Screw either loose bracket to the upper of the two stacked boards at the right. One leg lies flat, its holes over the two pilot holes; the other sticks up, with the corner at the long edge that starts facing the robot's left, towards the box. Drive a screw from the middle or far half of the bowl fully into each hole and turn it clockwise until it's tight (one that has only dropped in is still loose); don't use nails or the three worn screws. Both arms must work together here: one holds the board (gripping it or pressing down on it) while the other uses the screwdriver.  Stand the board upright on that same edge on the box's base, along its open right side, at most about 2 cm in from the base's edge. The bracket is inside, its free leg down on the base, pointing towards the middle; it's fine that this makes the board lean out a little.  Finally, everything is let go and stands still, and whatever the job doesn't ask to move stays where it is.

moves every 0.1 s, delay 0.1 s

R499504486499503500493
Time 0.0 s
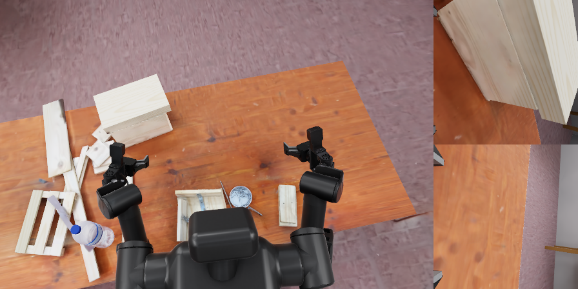C566 R577769375473554579595499533107e576770261 L414775365516559579598501479106e430772254

R498507471499505500493
R496511464498505500494
R498511463498506500500
R498511463498506500500
R498511464498506500500e489497459
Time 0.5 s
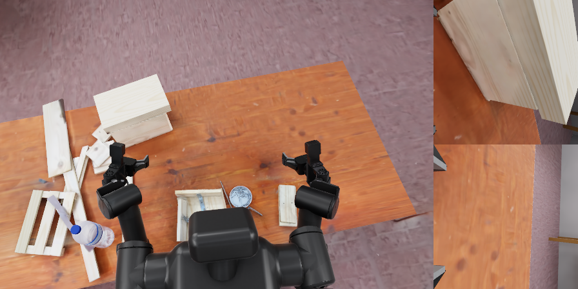C566 R575772361480556581597500525100e570771248 L414775365516559579598501479106e430772254

R498511464498506500500e490494458
R499511462497506500500
R498510463497506500500
R497510464498506500500
R498511462498506500500
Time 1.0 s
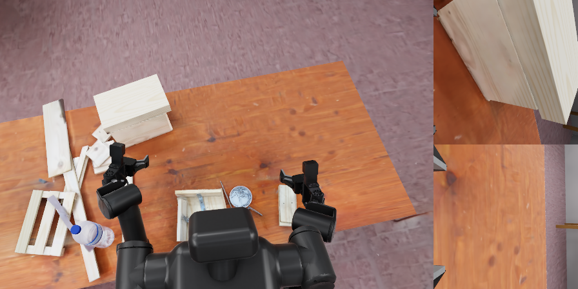C566 R573776344488558581599501514100e563767227 L414775365516559579598501479106e430772254

R501512461497506499500
R501512461497506499500
R500512461497506499500
R500513461497506499500
R498512461497506500500
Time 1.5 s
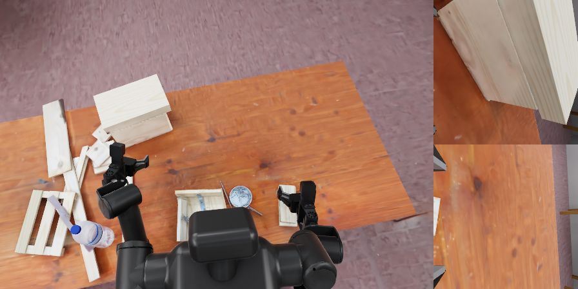C566 R572780327497559581600500503100e565750202 L414775365516559579598501479106e430772254

R496513460496506500500
R496513463496505500500
R496509475497502501500e510464482
R497508479497502500500e513470488
R498506481498502499500
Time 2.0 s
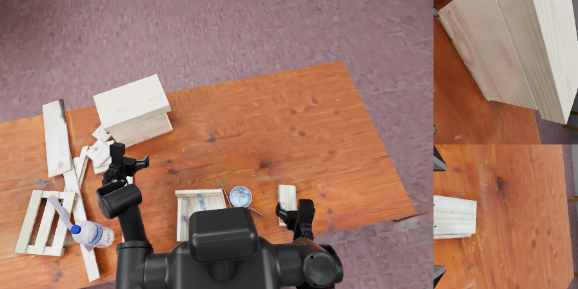C566 R571784312504562579600500494100e566729187 L414775365516559579598501479106e430772254

R497508481498502501500
R499507485499503501500e513477495
R499505487e521480498
R497505489498500500500
R498504490
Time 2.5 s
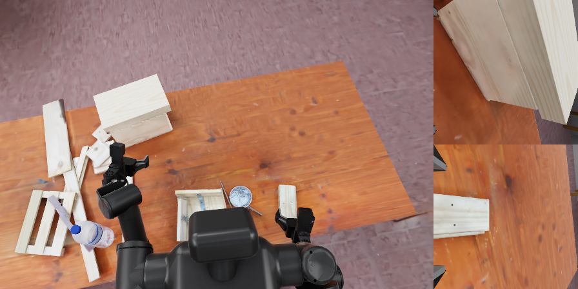C566 R570786305507562578600500491100e572718183 L414775365516559579598501479106e430772254

R499503492499501500500e518488502
R499503492e524487503
R497504492499500500500
R498503494
R499502496e514495504
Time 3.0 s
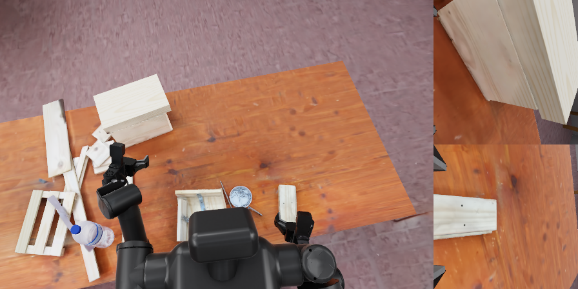C566 R570787302508563577599500489100e578713184 L414775365516559579598501479106e430772254

Re515496504
R499501499
hold
hold
hold
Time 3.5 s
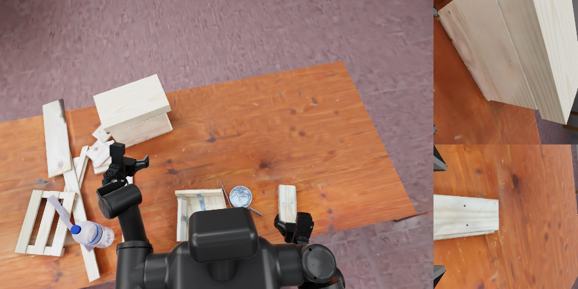C566 R570788301509564577599500489100e581712185 L414775365516559579598501479106e430772254

hold
R499513507500500500488
R498526515500499500488
R498520513500499500491e520525516
R499514511e522517516
R498517511501498500500
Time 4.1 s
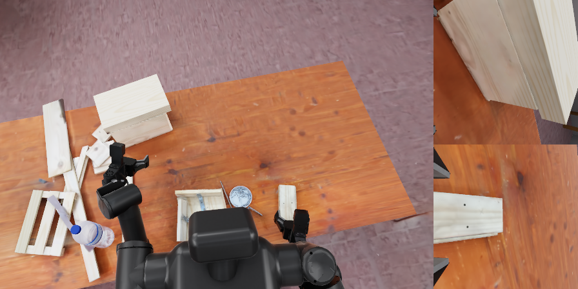C566 R570795305509564576599499489088e585721188 L414775365516559579598501479106e430772254

R498517510
R499513508
R499506504500500501460
R499501502500500501460e506502504
R499500501500500500460e506499503
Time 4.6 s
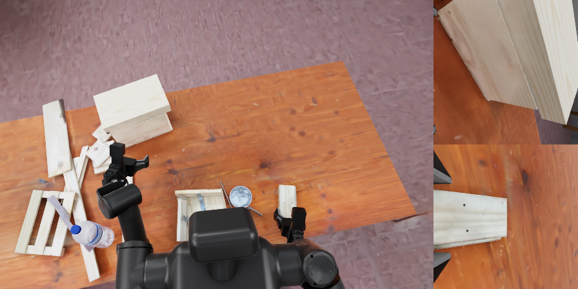C566 R569801308507564577600500491071e587726192 L414775365516559579598501479106e430772254

R500500501500500500460
R500500500500500500460
R500499501500500500460
R500492500
R500485501
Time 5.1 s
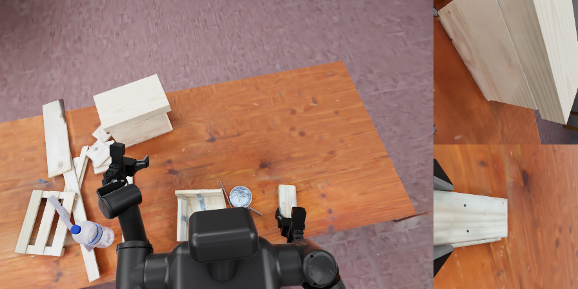C566 R569800308507564577600500491064e589726192 L414775365516559579598501479106e430772254

R501481500
R501481500
R501488499
R501496499e506495501
Re506497502
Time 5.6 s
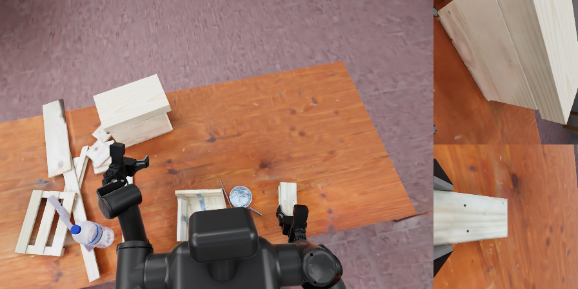C566 R569793308507564577600500491064e590723191 L414775365516559579598501479106e430772254

hold
hold
hold
R494501505500495500490 L514500505500505500488
R489502511500489500490 L529500510500510500488
R487501515501487500490 L537500513500512500490
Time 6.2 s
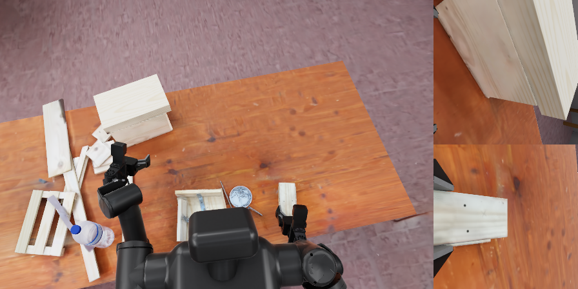C566 R567794309503564577600500495064e593723193 L417775366519559579597502475101e430772255

R493500510501492499490 L523500509500507500500
R492500510500492499490 L523500509500508499500e490497505
R488500513500489500490 L530500511500510499500e487496507
R486498517501487500490 L534500513500512501500
R492499511501492500490 L522500508500508501500
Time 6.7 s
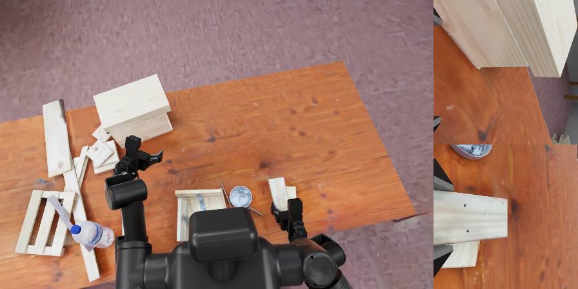C566 R561794315489564576599500514064e601727201 L432775371533559574591501459094e427771258

R491498512501492499490 L523500508500508500500
R487499514500489500490e519508524 L530500511500510499500
R484497518501486500490e521509530 L537500513500512499500
R492498512501491499490 L522500508500507500500e492496509
R491498513501492499490 L523500508500508500500e490495510
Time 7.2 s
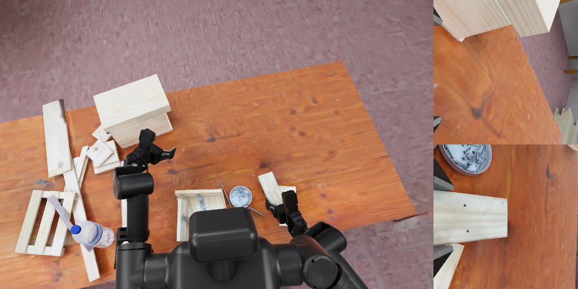C566 R555794321475564573595500532064e609730211 L447775375545558568584500445094e426770264

R486498515500489500490 L528500511500510501500
R483496518501487500490 L536500513501512500500
R490497512501492500490 L523500508501507500500
R488498513501491500490 L523501507500508500500
R483499516500487500490 L530501509500512500500e494492518
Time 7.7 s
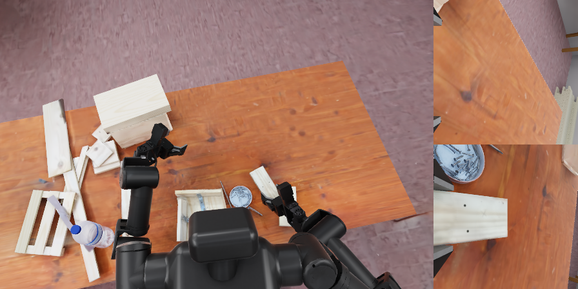C566 R550793327463564568588500547064e614734222 L459775379554558561574501433094e424767270

R484497519501487500490 L531502509500512500500e493491519
R481497522501485500490 L525506503500514500500
R476499525500482499490 L525510495500518500500
R475498529501480499490 L519516489499519501500
R475498530502480500490 L516517486499519501500
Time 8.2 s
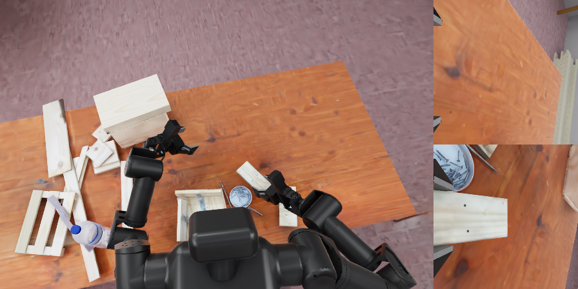C566 R539794336446564554571501570064e619738242 L474777380569557545554501416094e420764276

R476501530502481500490 L514518485499519501500
R475502529501481500490 L515518484500519500500
R476505528501480500490 L515518484500519500500
R476506528502480500490 L514518484499519501500
R479509525501483500490 L513516486499518501500
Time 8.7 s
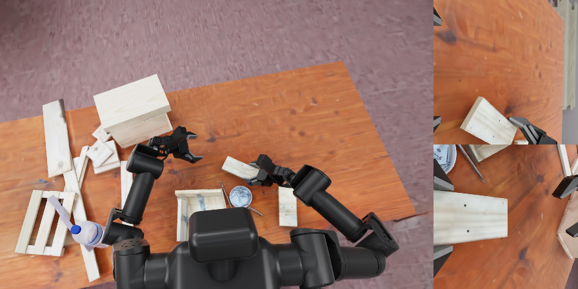C566 R527796349430564532542501591064e616743264 L482786371580557518521501402094e417761279

R483509521501486500490 L511514488500515500500
R487509517501488500490 L509512491500512500500
R493505510500493500490 L506506495499506500500
R495504507500496500490 L506505495499506500500
R495505505500496500490 L507506493500508500500
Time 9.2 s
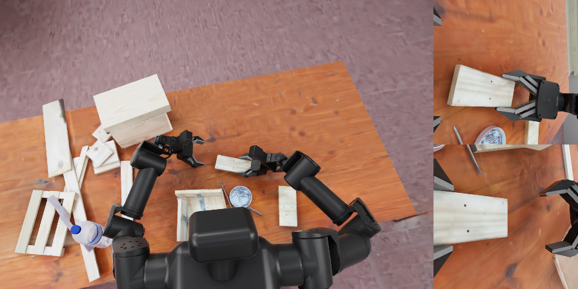C566 R521800356425564517522500598064e609747277 L486791366582557501500501400094e418759284

R495505505500496500490 L507507493500508500500
R496504505500496500490 L505505495500507500500
R497503505501497500490 L504504496500505500500
R497503504501497500490 L504504497500504500500
R498501502 L503502497500503500500
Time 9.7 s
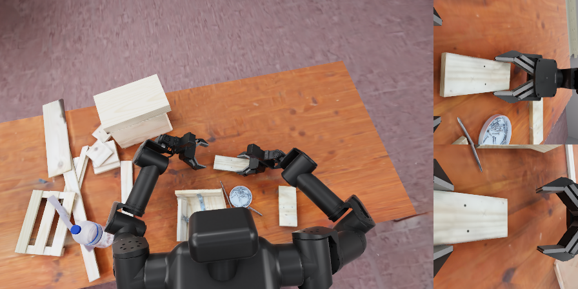C566 R519803358424564512516500599064e606748281 L488794363581557492489501401094e419758286

R499502502 L502501499
R499504501
R499505501
R499503501500499500524
R499500500500499500524
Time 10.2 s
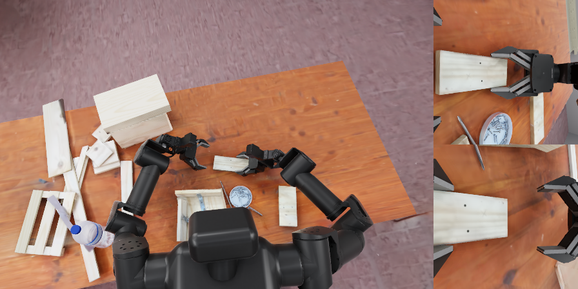C566 R518805359424564511514500599065e605749281 L489794363581557490487501401094e420758287

R499499501500500500521
R500500500500500500507
hold
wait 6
R505486498501497500500 L508508498500500500491
R509473495501493499500 L516515497500499500491
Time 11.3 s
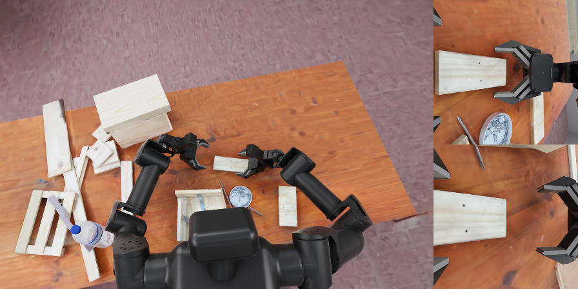C566 R518804358423564510513500599087e605749282 L490794363581557490487501401093e420758287

R509476494504488499460 L519519496499499500493
R505488493506484498460 L517519495
R504498489505482498460 L513516497
R503499488505481498471 L510513497
R504500489505482498483 L507510499
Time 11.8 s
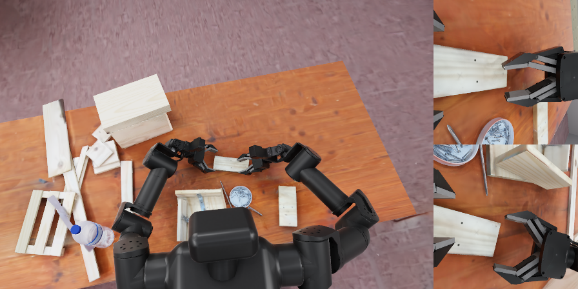C566 R521797353424565495486492599042e608744284 L497802361581557490488501401085e425760287

R503499489505482498492 L506509499
R502499488506481498500 L503506500500499500460e497498502
R502498488506481498500 L501502500500499500460e494497502
R502498488505481498500 L498501500500500501460
R502498488505481498500 L499500500500500501460
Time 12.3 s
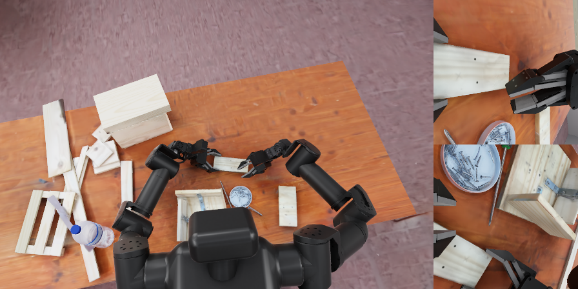C566 R523796346432570476453484587030e606743289 L499805361581557490488500401064e425760287

R501498488505481498500 L499500500500500500460
R501498488505481498500 L499500501501500500460
R501498488506481498500
R502498488506481498500
R502498487505481498500
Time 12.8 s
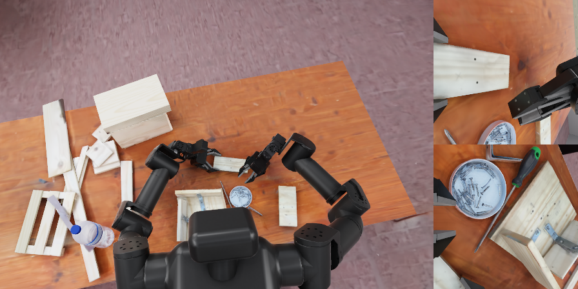C566 R524795339446575462426480564030e603743294 L499805361581557490488501401064e425760287

R501498487505481499500
R501498487505481499500 Le494496503
R502499487506481498500 Le494496503
R501499487506481498500e497489514
R501498486505481498500e498486515
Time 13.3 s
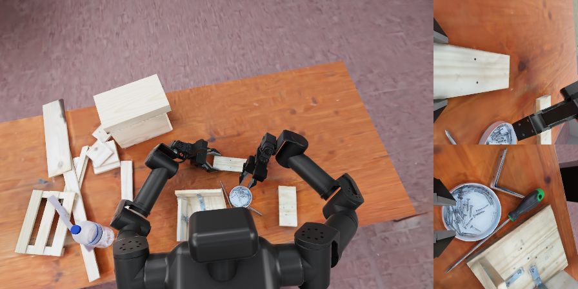C566 R525795332464581453408478532030e599742298 L499805361581558491488501401064e423759288

R503498487506481497500
R503499486506480498500
R501499485505480499500
R501500486505481498500e496486514
R501500485505481498500e496483516
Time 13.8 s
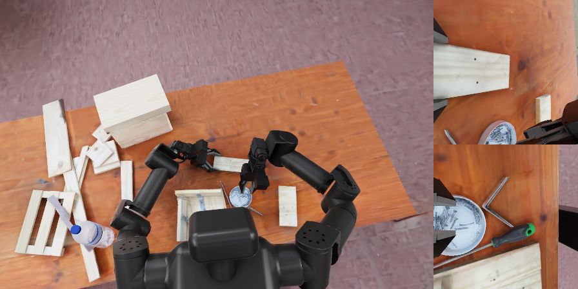C566 R526795324483586452402480497030e597739304 L499805361581557491488501401064e423759288

R504500487506480497500
R503501486506480498500
R501501485506480498500
R501502485505480498500e493487513
R500503485505480499500e492484515
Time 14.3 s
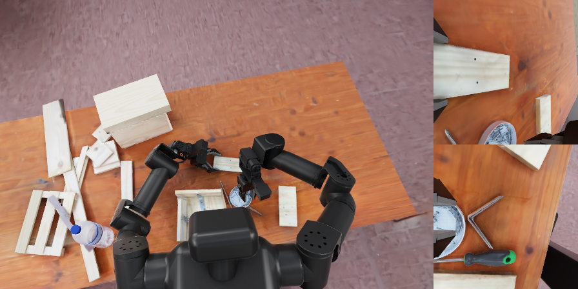C566 R528795317503591459409486462030e594735309 L499805361581558491488501401064e423759288

R503502488506480498500 Le496497502
R502503486505480498500 Le495497502
R502504486505481498500
R501504488504484498500e491488511
R500503490503488499500e492483513
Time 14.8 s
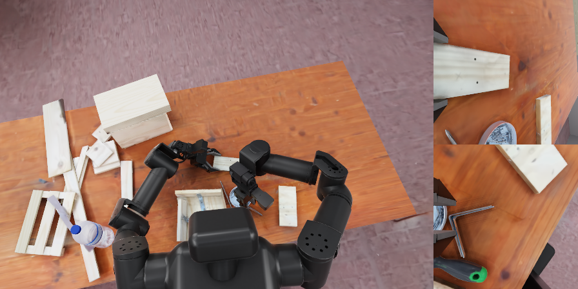C566 R529797310518594470426493433030e590731313 L499805361581558491488501401064e422758288

R501500497503493499500
R501500497502494499500
R501502496502493499500
R500502494502492500500e493486509
R500502493502492500500e492482511
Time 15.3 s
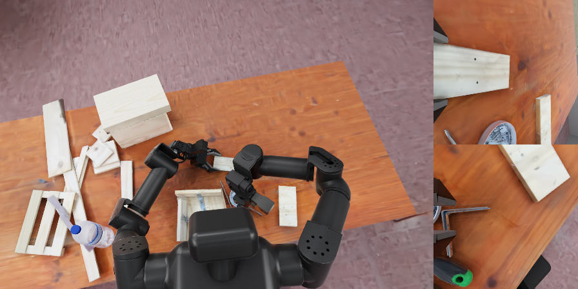C566 R530799308523595477436497423030e587727317 L499805361581558491488501401064e422758288

R502501497503492499500
R501501497501495499500
R500500498
Re497494504
Re498494503
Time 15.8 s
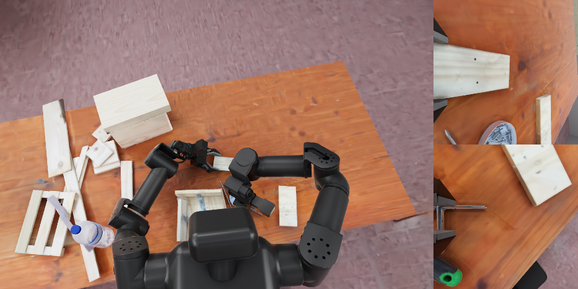C566 R530799306526595481443499418030e585723320 L499805361581558491488501401064e422758289

hold
hold
hold
hold
hold
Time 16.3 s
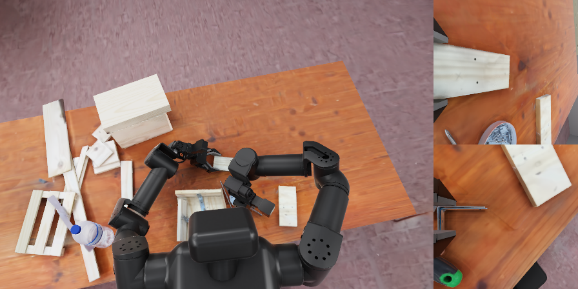C566 R530799306526595481443499418030e585722320 L499805361581558491488501401064e422758289

hold
hold
hold
R500502499501500500479
R500504498500500500479
R500505497500500500485
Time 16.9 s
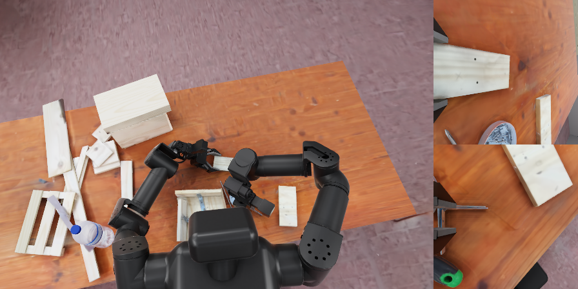C566 R530799306526595482443500418018e585722320 L499805361581558491488501401064e422758289

R501505497e498496502
R501504497e497494503
R501502501
R500503501
R500503500
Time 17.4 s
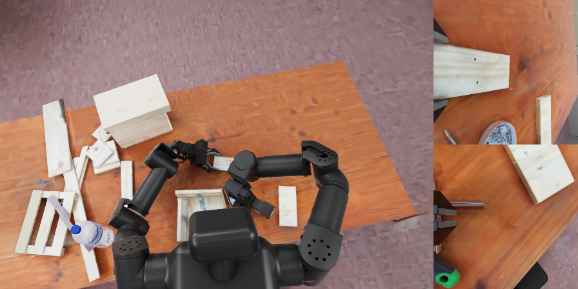C566 R530801305526595482443500418008e584721321 L499805361581558491488501401064e422758289

R501503499
R501504499
R500504499
R500500500
R500500500
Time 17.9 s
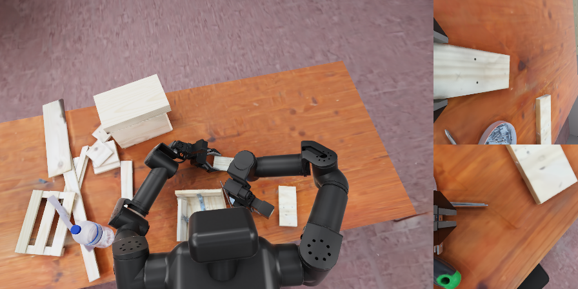C566 R529802306525595482443500418008e584721321 L499805361581558491488501401064e422758289

hold
hold
R502501499
R503501499
R506501497
R508501495
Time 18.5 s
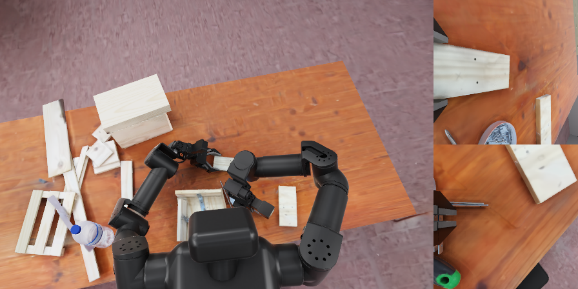C566 R530802305525595482443500418007e584721321 L499805361581558491488501401064e422758289

R509502494
R509502494
R507502495
R505502496
R507497496505500507500
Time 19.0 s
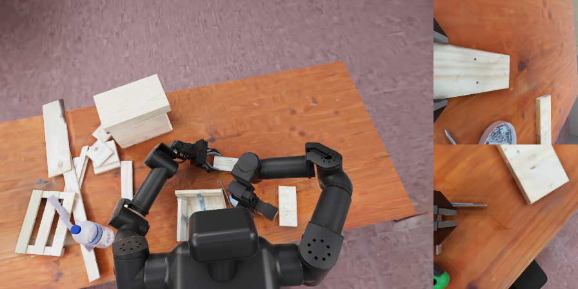C566 R533802304525595482443500418007e589721318 L499805361581558491488501401064e422758289

R511491496509500514500
R515490494510500517522
R515492494509500516522
R511495493505500509516
R510498495505500508500
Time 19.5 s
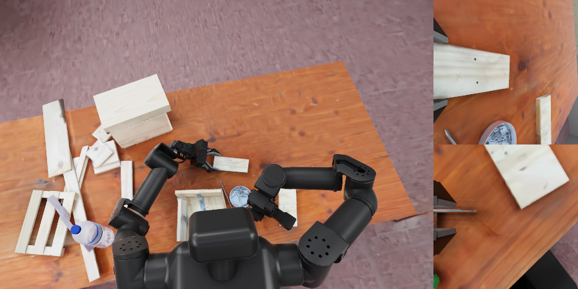C566 R539799302504600498443500418027e607720306 L499805361581558491488501401064e422758289

R509501497506500509500
R511500495504500508500
R508499496503500506500
R506499498503500504500
R504501498503500505500
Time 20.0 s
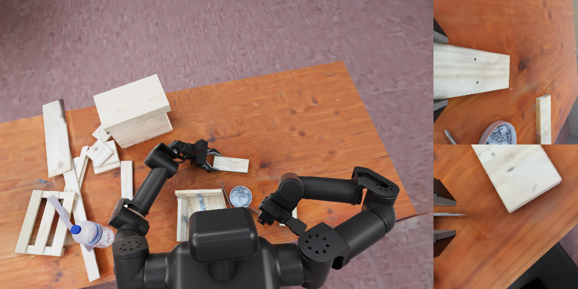C566 R543799301491599506444500417029e618717294 L499805361581558491488501401064e422758289

R504502498504500507500
R506502497505501508500
R506502497505501508500
R504501496502500505500
R503500497
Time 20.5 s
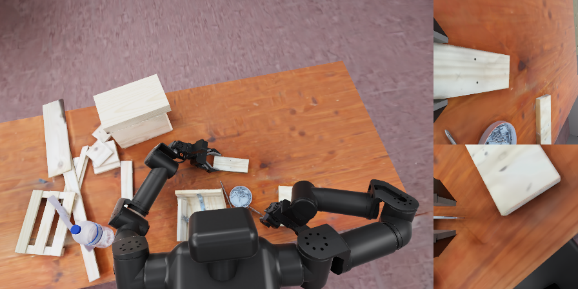C566 R545800300479597514443500417029e625713283 L499805361581558491488501401064e422758289

hold
hold
hold
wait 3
R499501501500500499479
R499502502500501499479
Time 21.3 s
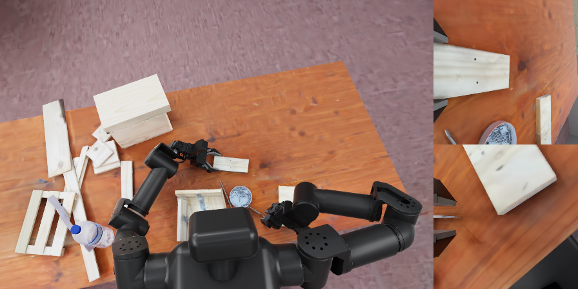C566 R545800300478597514443500417026e626713281 L499805361581558491488501401064e422758289

R500504502500500499486
R501505502
R500507501
R500509499
R500509498
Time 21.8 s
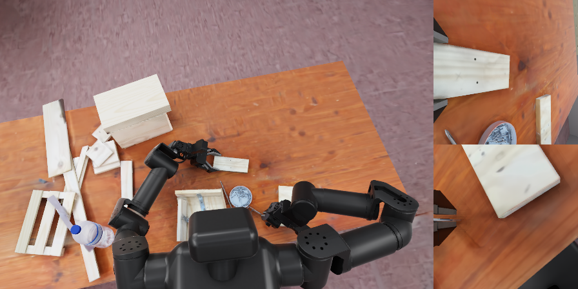C566 R545802301479597515443501418009e625714282 L499805361581558491488501401064e422758289

R500509498
R500506498499501500491
R500503498499501500491
hold
hold
